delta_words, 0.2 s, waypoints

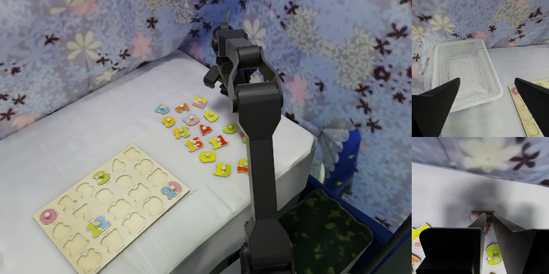R 82 653 724, 23 94 26, 79 -3 -62, 8. L -485 409 236, -45 64 62, 80 -1 60, 86. Camera 698, -2 74 67, 100 3 0

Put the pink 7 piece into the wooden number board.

R left 2 up 7 near 2 tipaway 0 close 8 L right 0 tipaway 0
